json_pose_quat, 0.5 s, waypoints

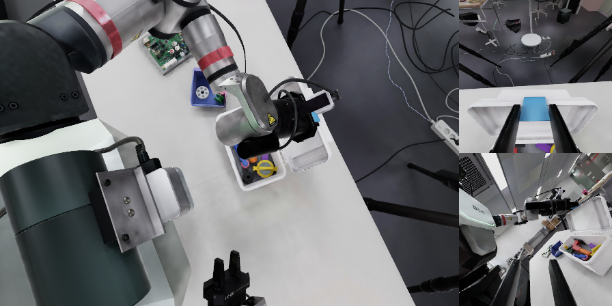R 115 -157 261, 40 88 25, 70 -11 -71, 42. L 451 78 246, 76 -5 -64, -7 -100 0, 43. Camera 182 -23 918, 6 14 -99, 91 -40 0
{"right": {"position": [0.115, -0.157, 0.261], "rotation": [0.660, -0.603, -0.098, -0.437], "gripper": 0.042}, "left": {"position": [0.451, 0.078, 0.246], "rotation": [0.015, 0.906, -0.031, 0.422], "gripper": 0.043}}

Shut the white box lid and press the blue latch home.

{"right": {"position": [0.116, -0.158, 0.262], "rotation": [0.659, -0.603, -0.099, -0.438]}, "left": {"position": [0.434, 0.079, 0.254], "rotation": [0.013, 0.918, -0.032, 0.396], "gripper": 0.041}}
